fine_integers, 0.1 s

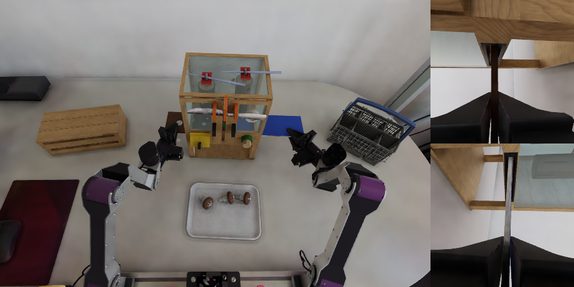R 505 -293 121, 82 57 1, -1 0 100, 6. L 531 141 121, 94 -34 0, 0 0 -100, 6. Camera 5 1 848, 52 -1 -85, -1 -100 1
50502,-29325,12102,8519,16356,16459,595,53145,14087,12112,-10219,14635,-14616,594

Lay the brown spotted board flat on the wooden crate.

50503,-28470,12126,8447,16397,16477,0,53268,17328,11964,-10291,14664,-14577,0
